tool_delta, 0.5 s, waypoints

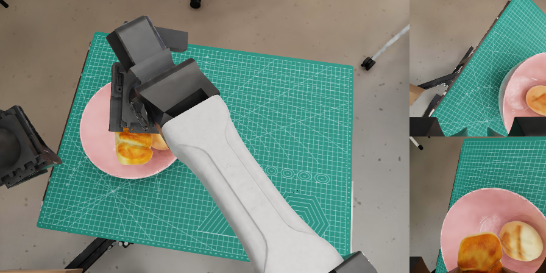R -121 555 205, -40 85 34, 91 40 9, 49. L -258 563 141, 6 92 40, 87 -25 43, 28. Camera 690, 0 95 32, 100 0 0

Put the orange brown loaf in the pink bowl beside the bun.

R508491500503502499496 L498496493500500498501
